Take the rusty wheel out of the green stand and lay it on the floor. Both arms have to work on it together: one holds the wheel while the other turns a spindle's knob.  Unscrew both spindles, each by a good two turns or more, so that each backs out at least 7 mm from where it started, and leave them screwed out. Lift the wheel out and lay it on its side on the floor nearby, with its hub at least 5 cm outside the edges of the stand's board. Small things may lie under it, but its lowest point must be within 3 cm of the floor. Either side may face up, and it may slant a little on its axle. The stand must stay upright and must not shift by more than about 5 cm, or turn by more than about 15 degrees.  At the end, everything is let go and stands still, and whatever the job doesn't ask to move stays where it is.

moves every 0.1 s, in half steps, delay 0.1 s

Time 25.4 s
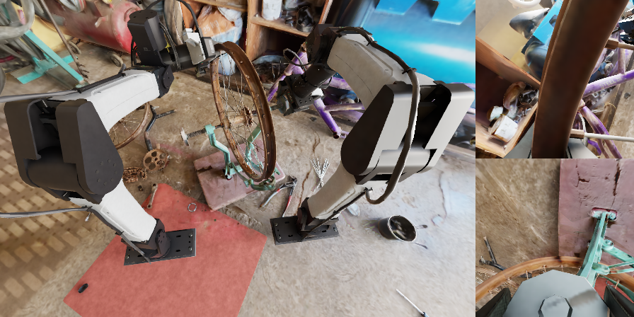C559 R536602361465587534532545417063 L489557373592502540522580445014

R487470529577496532490
R489466527577496532490
R489460525579496532490
R489456523579496530490
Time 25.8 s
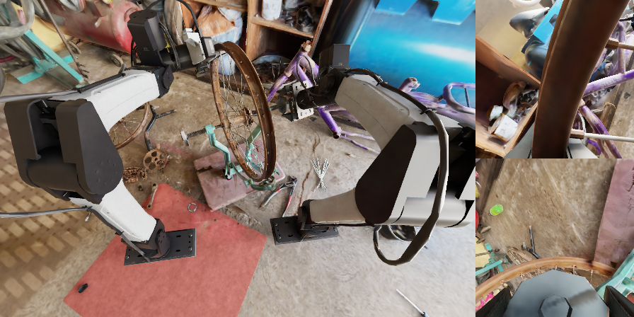C559 R535601363454566560524574437063 L489557374592503540522580444014

R491452522581496530490
R491448518583498530490 L502498496
R491446514583498530490 L502498496
R494446508581498530490 L502498496
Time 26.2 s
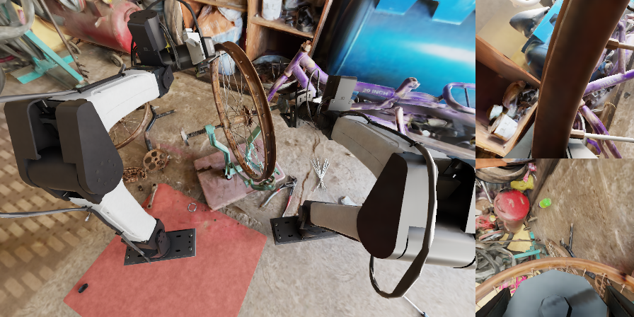C559 R535600364447535577511593465063 L489557374591503540522580444014

R492448504579498530490 L502498496
R494448500579498528490 L502498496
R494466500559498523490 L502498496
R494484502541500518490 L502498496
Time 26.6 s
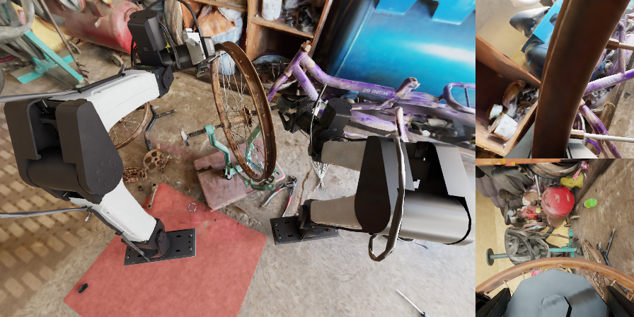C559 R534598365444504583499600494063 L489558374591503541522580444014

R494486502525500511528 L502496496
R494492504512502507528 L502496496
R496490502508502504519 L502496496
R504470498514504501500 L502496496
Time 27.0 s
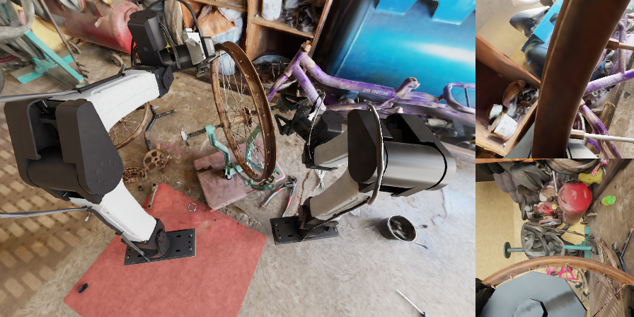C559 R533601366443499582493600497090 L489558374591503541523580444014

R504470496514504501500 L502496496
R502470496516504499500 L502498496
R510494498496502494508 L502496496
R516522501475500489508 L502498496
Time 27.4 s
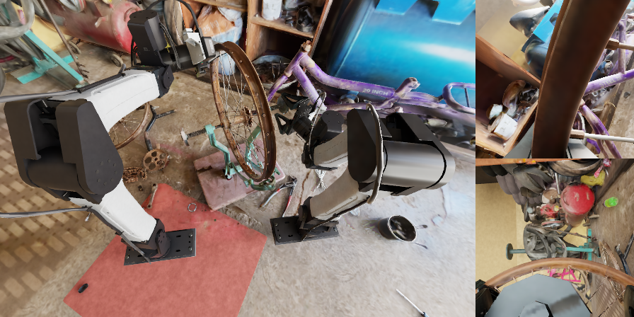C559 R534600366444497583493600499093 L489558374591503541523580444014

R524528497449498477505 L502498496
R528526497435496469500 L502498496
R521528487420496462500 L502500496
R513550473400494461500 L502500496
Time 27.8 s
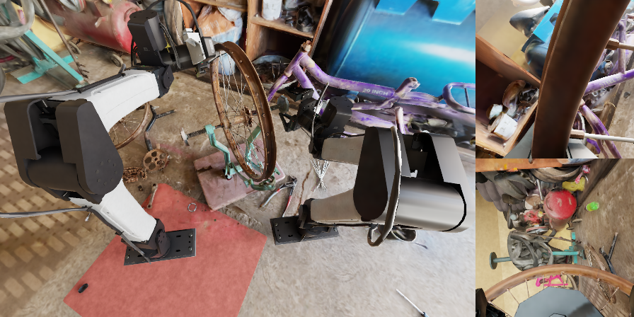C559 R538596368446516583504599483098 L489558374591503541523580444014

R508568456384496460500 L502500496
R507562444376496456500 L502500496
R505548436374496454500
R503546432372494452500
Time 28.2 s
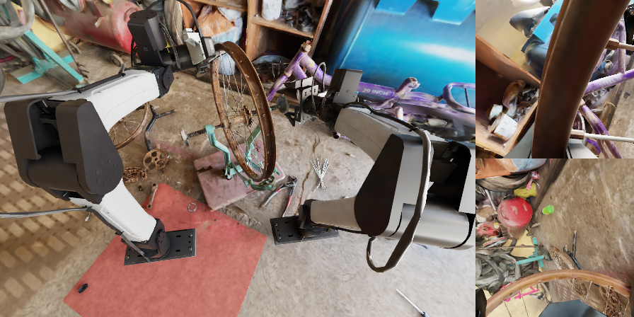C559 R540598369452552570517584449098 L489558374591503541522580444014

R506548422370496452500
R508546414370496452500
R502538412378496454500
R498530412388498457500
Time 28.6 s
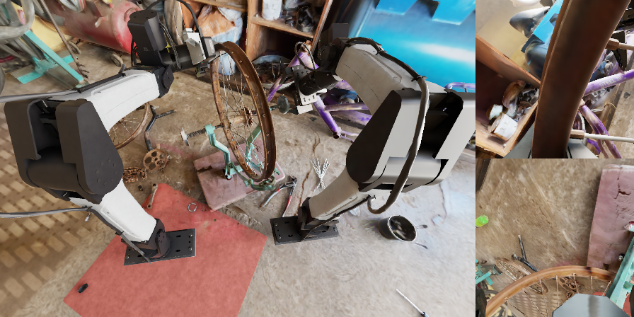C559 R539600369466588535532545417098 L489558374591503540522580444014

R490524419415498468500
R485514433439498477500
R487506437456500490460
R487502443468502498460
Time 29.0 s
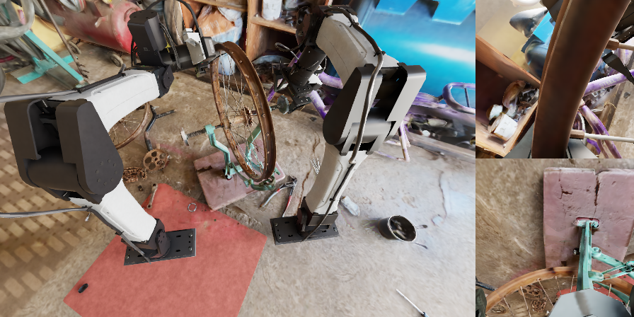C559 R540603364483598507539514409080 L489558374591503540522580444014

R480500457478502507473
R471496479487502511494
R469496480489502513500
R467496482489500513500
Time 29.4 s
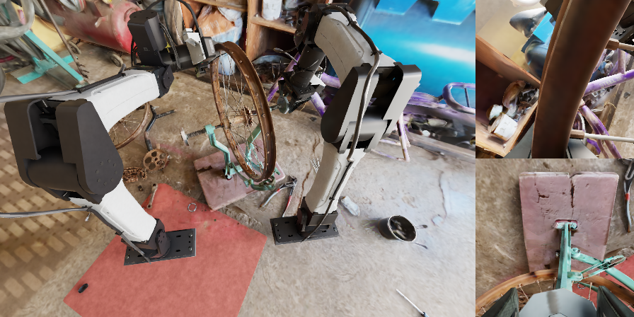C559 R541603361486599502538508408054 L489558374591503540522580444014

R469496484491500514500
R469496484491500514500
R466496496505498518500
R464494508517496523500
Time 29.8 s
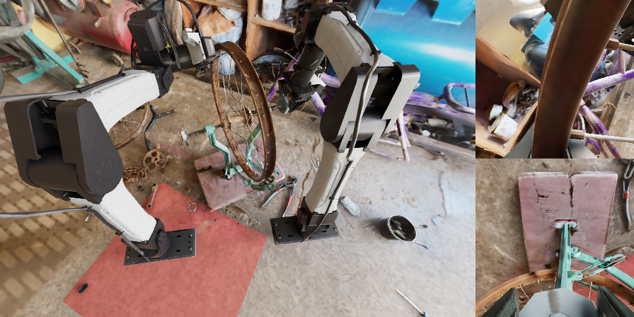C559 R541603361486599502537507407054 L489558374591503540522580444014

R461490514537496530500
R459482520554494539500
R457474520568492545500
R457468522572488546500
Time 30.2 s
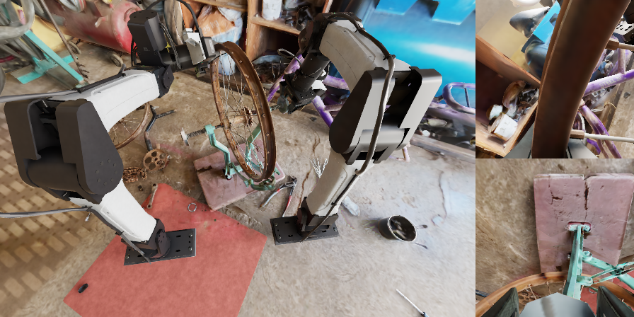C559 R541604362480596521534527410054 L489558374591503540522580444014

R457466520574486546500
R457462518574484544500
R459458514576482544500
R459456512576482542500
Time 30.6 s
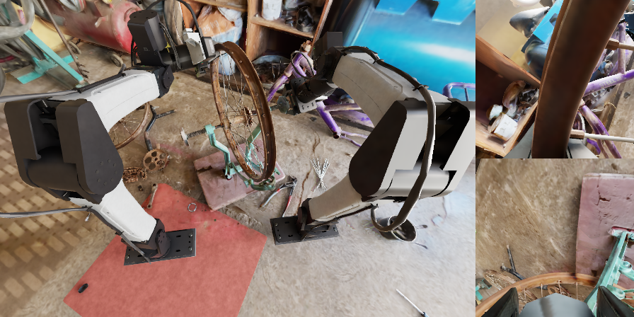C559 R540603364467580550527559424054 L489558374591503540522580444014

R460452508578480542500
R462448506580480540500
R462444502582478538500
R464440498582478536500
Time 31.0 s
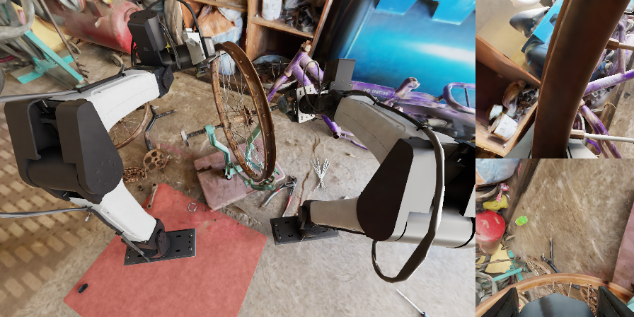C559 R539602366458553573516584449054 L489558374591503540522580444014

R464440492583478532500
R467438486583480530500
R467440482585480528500
R467442476583478524500
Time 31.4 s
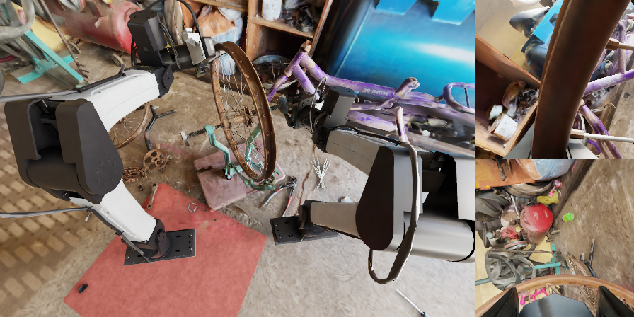C559 R539600368453521586502597478054 L489558374591503540522580444014

R469464478563480517500
R469486476545482512500
R469486472532482504536
R471488473520484499536
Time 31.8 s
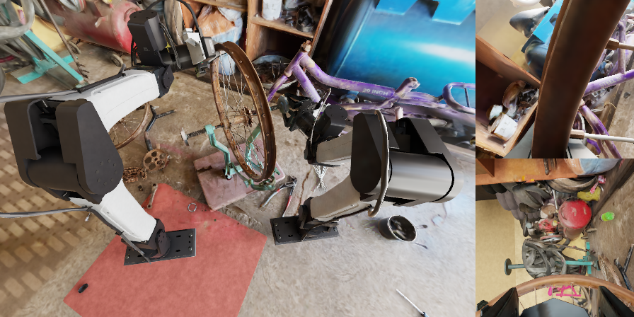C559 R537600369450499586491600496070 L489558374591503540522580444014

R475480473518488495520
R499474484520498493500
R516480491516508495500
R520484495514510495500
